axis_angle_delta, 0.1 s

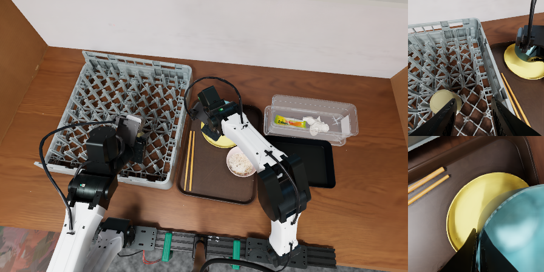R 400 -9 95, 29 9 -95, 84 -50 21, 4. L 293 210 231, 78 -19 -59, -24 -97 -1, 38. Camera 41 7 899, 37 2 -93, 10 -100 2

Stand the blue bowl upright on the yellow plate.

right position: -0.5 -0.9 -2.5; rotation: -0.55 0.71 -0.43 2.3; gripper: 0.0
left gripper: 3.6
